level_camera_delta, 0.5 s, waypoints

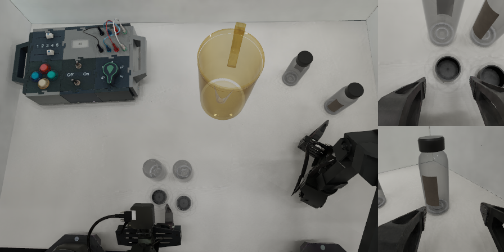R 374 771 189, 51 16 84, 85 1 -52, 66. L -122 782 -14, 1 76 65, 100 -1 -2, 55. Camera 835, -4 96 26, 100 4 0

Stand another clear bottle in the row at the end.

R500509527499500500501 L500500500500500500501
